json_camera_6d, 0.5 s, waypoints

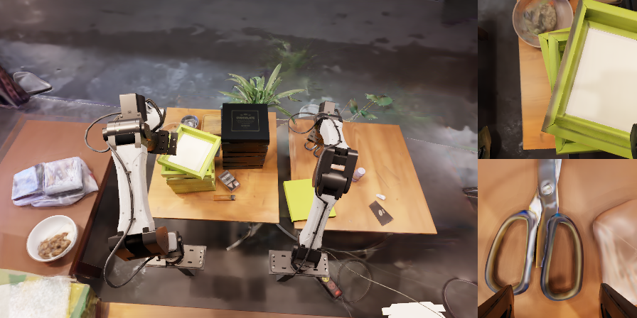R 357 -66 1131, 25 26 93, 78 52 -36, 59. L -250 -46 811, -1 4 100, 100 8 0, 98. Camera 1000, 3 -50 -86
{"right": {"position": [0.357, -0.066, 1.131], "rotation": [0.572, -0.817, 0.069, 0.780, 0.516, -0.355], "gripper": 0.059}, "left": {"position": [-0.250, -0.046, 0.811], "rotation": [0.079, -0.996, 0.043, 0.997, 0.079, 0.005], "gripper": 0.098}}

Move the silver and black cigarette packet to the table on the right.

{"right": {"position": [0.296, -0.054, 1.075], "rotation": [0.358, -0.933, -0.045, 0.913, 0.360, -0.192], "gripper": 0.059}, "left": {"position": [-0.250, -0.046, 0.811], "rotation": [0.079, -0.996, 0.043, 0.997, 0.079, 0.005], "gripper": 0.098}}
